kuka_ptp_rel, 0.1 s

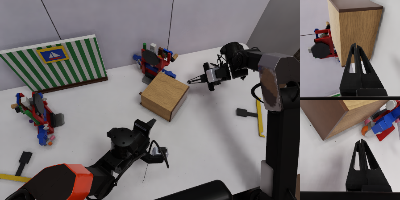R joints -8 135 -97 37 64 -109, 458 -242 57, 23 88 -42, 86 2 51, 0. L joints -52 117 -43 -58 3 89, 323 -56 77, 63 -70 -32, -24 22 -95, 0. Camera 58 25 663, 51 -13 -85, -26 -97 0

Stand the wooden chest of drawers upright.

L: PTP_REL {A1 -0.05, A2 0.48, A3 -0.43, A4 0.08, A5 -0.39, A6 0.21}
